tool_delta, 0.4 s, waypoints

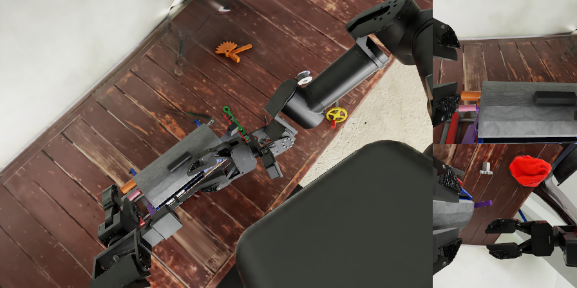R -55 734 108, -88 15 -45, -43 -65 63, 37. L -236 710 62, -29 72 63, 48 68 -55, 31. Camera 953, 0 96 27, 100 0 0

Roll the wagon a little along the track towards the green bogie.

R473513414487467538502 L611454525463504480501
